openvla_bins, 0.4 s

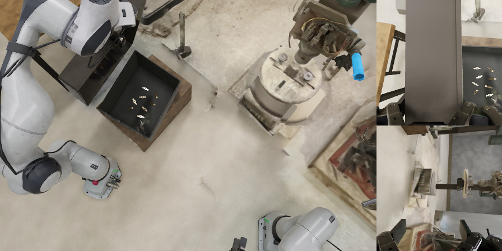R 191 410 878, 35 -82 45, 7 -46 -89, 88. L -292 -319 863, -26 -5 96, 81 54 25, 77. Camera 1343, 0 -30 -95

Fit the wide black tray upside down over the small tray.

128 128 128 128 128 128 254 148 148 159 134 115 132 104
